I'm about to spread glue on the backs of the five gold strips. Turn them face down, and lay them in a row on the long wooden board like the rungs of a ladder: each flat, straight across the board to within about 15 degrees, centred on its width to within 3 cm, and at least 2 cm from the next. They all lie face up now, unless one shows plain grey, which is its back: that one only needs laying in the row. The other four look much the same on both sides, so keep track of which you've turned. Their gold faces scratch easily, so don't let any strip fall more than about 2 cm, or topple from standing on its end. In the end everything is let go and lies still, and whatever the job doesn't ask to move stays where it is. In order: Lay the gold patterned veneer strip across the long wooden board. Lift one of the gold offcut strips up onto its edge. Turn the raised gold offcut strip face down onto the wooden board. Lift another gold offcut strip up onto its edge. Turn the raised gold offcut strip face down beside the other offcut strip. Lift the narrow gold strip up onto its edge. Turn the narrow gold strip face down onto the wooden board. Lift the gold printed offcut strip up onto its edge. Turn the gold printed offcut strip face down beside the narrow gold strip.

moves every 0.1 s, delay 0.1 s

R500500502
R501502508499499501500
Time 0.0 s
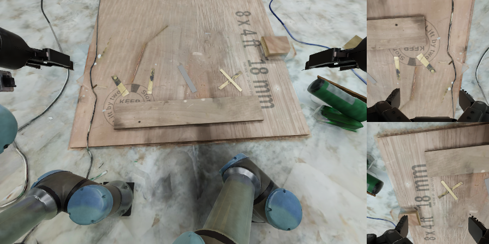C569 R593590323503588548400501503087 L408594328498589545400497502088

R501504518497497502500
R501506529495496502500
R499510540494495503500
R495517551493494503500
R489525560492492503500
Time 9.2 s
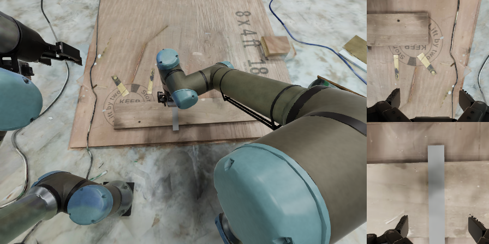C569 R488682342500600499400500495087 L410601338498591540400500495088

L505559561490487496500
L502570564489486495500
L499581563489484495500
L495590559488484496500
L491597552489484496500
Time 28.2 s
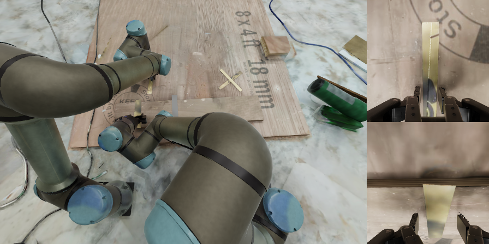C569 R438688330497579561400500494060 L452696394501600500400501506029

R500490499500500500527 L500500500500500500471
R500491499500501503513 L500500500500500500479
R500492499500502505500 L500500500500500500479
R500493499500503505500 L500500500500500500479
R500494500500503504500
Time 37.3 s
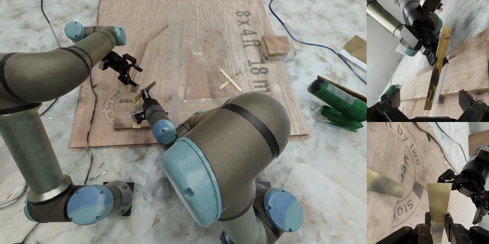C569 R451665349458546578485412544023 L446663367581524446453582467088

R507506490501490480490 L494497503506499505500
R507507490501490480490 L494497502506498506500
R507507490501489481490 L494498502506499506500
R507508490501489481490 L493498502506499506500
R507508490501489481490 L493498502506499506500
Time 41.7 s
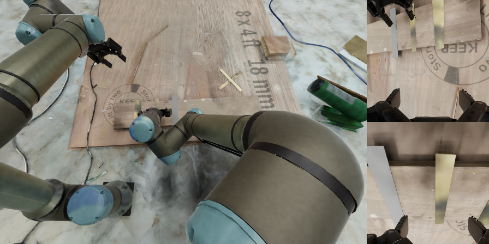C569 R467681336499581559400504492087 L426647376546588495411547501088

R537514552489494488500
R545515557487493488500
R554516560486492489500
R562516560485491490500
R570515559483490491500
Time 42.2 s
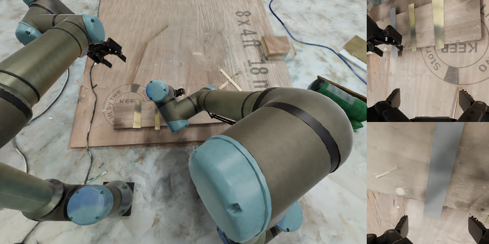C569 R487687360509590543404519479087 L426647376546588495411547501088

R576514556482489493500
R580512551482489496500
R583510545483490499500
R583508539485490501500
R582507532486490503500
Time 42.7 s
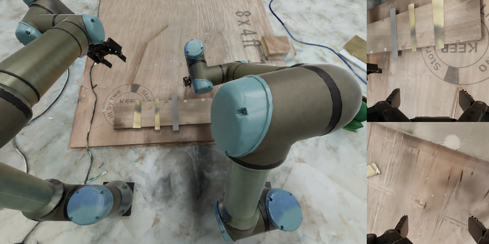C569 R522692384510598519411518458087 L426647376546588495411547501088

R577505525488491504500
R571503519489492505500
R562502514492493505500
R552501510494494505500
R538501506496496504500
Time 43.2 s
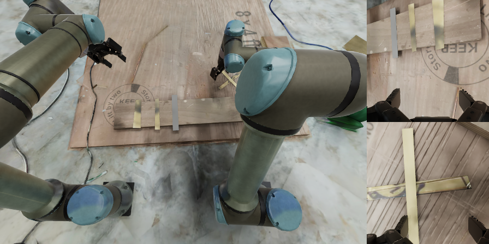C569 R555694394502600503417503445087 L426647376546588495411547501088

R523501504497498502500
R510501501
R503501500
hold
hold
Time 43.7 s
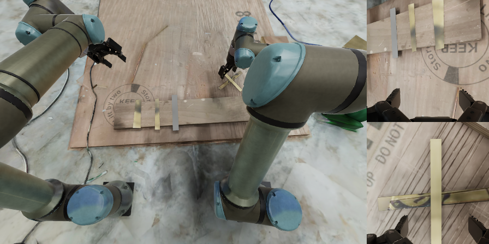C569 R563694396499600500418499442087 L426647376546588495411547501088

hold
L507502501
L526507504
L554515507500500501500
L582523508500501502500
L603528503500501503500
L619531494
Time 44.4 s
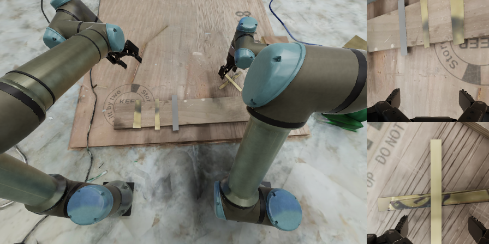C569 R563694396499600500418499442087 L447653379545589496411545502088

L628531482
L630530470
L624527459500500499500
L611524453
L593520452500499498500
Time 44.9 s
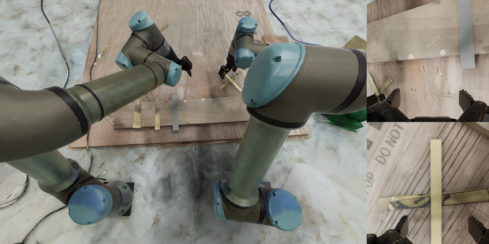C569 R563694396499600500418499442087 L504665367545589496411545503088

L570515459499499498500
L543510472
L518505487
L504503496
L500502499
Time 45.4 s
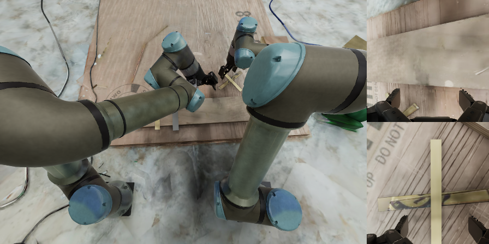C569 R563694396499600500418499442087 L528670354547588496412547502088

hold
hold
R501500500500501500460
R502500500501501499460
R501501500501501499460
R500502500500500499466
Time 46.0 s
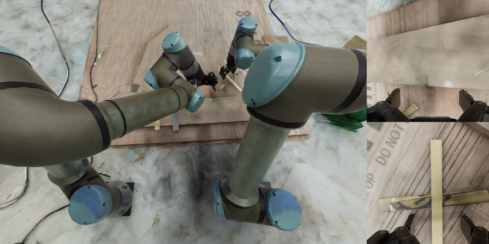C569 R564694396500600500418500443060 L528670354547588496412547501088

R499502501500500500483
R499503501500500500489
R499501501500500500494
R499501501500500500494
R499500501500500500488
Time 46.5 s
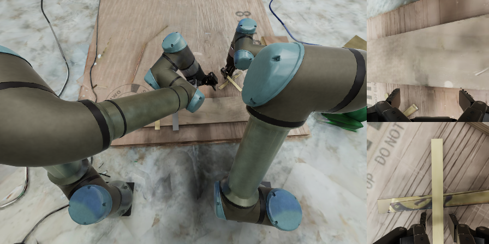C569 R564695396501600500418500443032 L528670354546588496412547501088

R499499501500500500494
R499499500500500500471
R499499501500500500476
R499500501500500500478
R499500501500500500484
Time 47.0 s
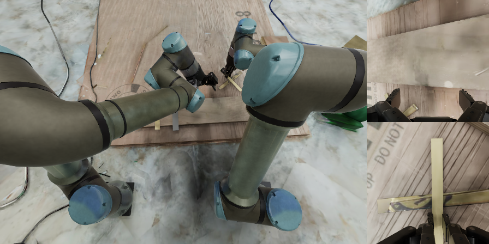C569 R563695396501600500418500443015 L528670354546588496412547501088

R500496500500500500484
R500491500500500500484
R500486500
R500484501
R500489501
R500494501
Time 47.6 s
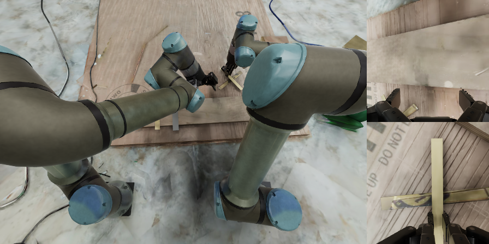C569 R563691396500600500418500443015 L528670354546588496412547501088

hold
hold
hold
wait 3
R497497496 L501499501500497496500
R494494493 L502499501499493493500
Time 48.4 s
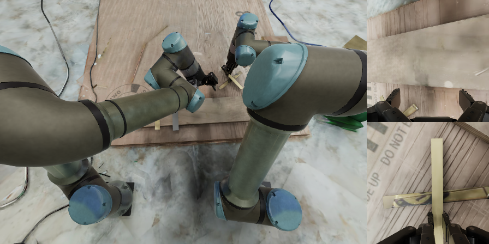C569 R563690396501600500418500443015 L528670354547588496412547501088

R491492489497504506490 L501499502499491490500
R491492489493508513490 L501499502499491491500
R491491489490511517490 L501499502499491491500
R491491490490510517490 L501499501499490491500
R491491489490510517490 L501499502499490490500
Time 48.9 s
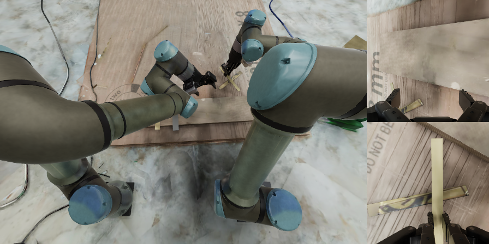C569 R559686392485599492414483452015 L529670354559581502420559489088

R491492489490510517490 L501498502500490490500
R491493489490511517490 L501498502499491491500
R491493490490511517490 L501499502499491491500
R491493490490511517490 L501499502499491491500
R491492490490510517490 L501499502499490490500
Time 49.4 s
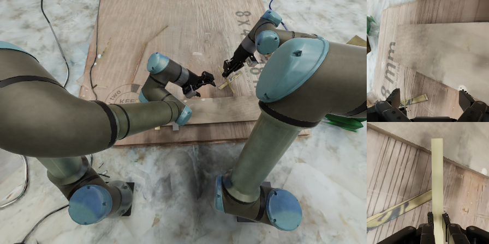C569 R555682387457589482416454471015 L530669355570571511432570477088

R491492490490510517490 L501499502499490490500
R492492490490511517490 L501499502499491491500
R492492490490511517490 L501499502500491491500
R491492490490511517490 L501499501500491491500
R491492490490510517490 L502499502499490490500
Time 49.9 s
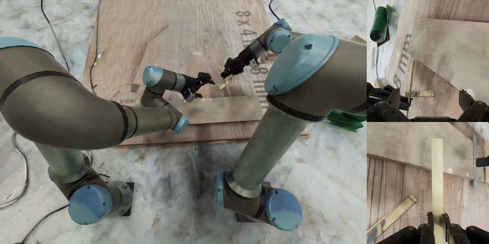C569 R550677382432570479429430494015 L531668356578559521448579468088

R491492490490510517490 L503497503499491491500
R491492490490510517490 L505496504499491491500
R491492490490510517490 L506496504499491491500
R495496493494507511490 L504498503499494494500
R496496494494506510490 L504497504500494495500
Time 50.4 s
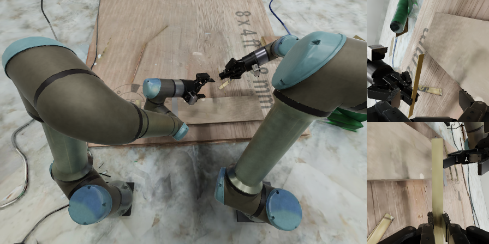C569 R546672378413547483451414515015 L533667357582548532466585460088

R495496494494506510490 L505496505500495495500
R495494494493507512490 L506496505500494494500
R494494493493508513490 L508495506499493493500
R493492492492509515490 L510492507499492492500
R492491490490510517490 L512491509499491490500
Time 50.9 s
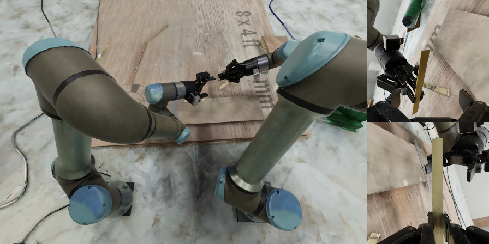C569 R544669375405529488469409528015 L535665359582541540478587457088

R492491491490511517490 L511490509500491490500
R492491491490511517490 L511490508499490490470
R492490491490511517490 L510489508499490491470
R496494494494506511490 L506493505499494494470
R499499498497503504490 L503497503500498498486
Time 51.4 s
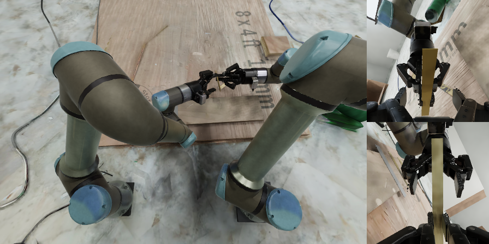C569 R540664371400502502499411545015 L540661362581529551498589454065

R501502500
hold
hold
hold
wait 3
L500498501500500499460
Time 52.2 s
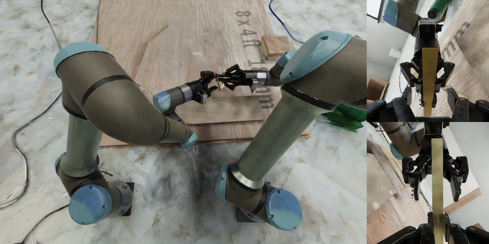C569 R540664371400501503501411546015 L541660363581528552498589454057

L501498501500500499460
L501498501500500500460
L501500500500500500460
L500500500500500500474
L500499499501500500483
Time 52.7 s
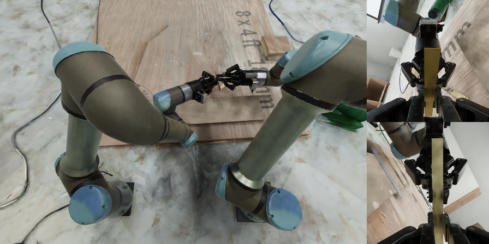C569 R540664371400501504501411546015 L541660363581528552499589454017

L500499499501500500485
L500499500501500500485
L500499500500500499485
hold
R500500500500500500540
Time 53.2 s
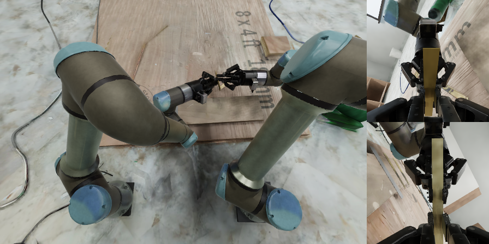C569 R540664371400501504501411546015 L541660363581528552499589454016

R500501500500500500540
R502501500500500500540
R504501500500500500540 L500502500
R508502503499501495540 L496504496501501506490
R511504506498502489534 L492505492502502512490
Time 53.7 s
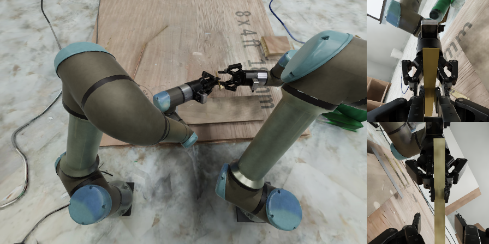C569 R541664371400502504500411546059 L541659363581528552499589454016

R512505507497503485521 L489505489503503516490
R512506507496503485508 L490506489503503515490
R511506507496503486500 L490507490504503515490
R511506508496503486500 L490508490504503515490
R511507508497502485500 L490507490503503515490
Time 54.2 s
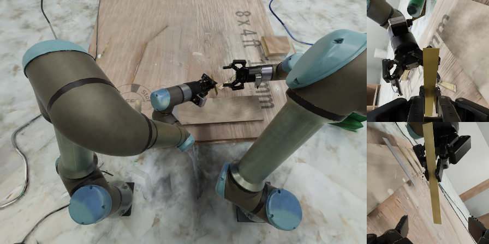C569 R546667374403523507483416551087 L536662359575543550477588460016

R511507508497502485500 L490508489503503515490
R510508507497503485500 L490508489503503515490
R509508507496503485500 L490509490504503515490
R509508507496503485500 L490509490503503515490
R509508507496503485500 L491509490503503515490
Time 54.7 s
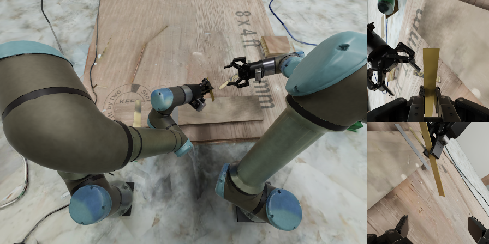C569 R551671378412546509466424556087 L531666354565557550454582466016

R510508507497503485500 L491509490503503515490
R510509507497503485500 L491509490504503515490
R510509507497503485500 L490509490504503516490
R509508507497503485500 L490509490504503516490
R509508507496503485500 L490509490503503515490
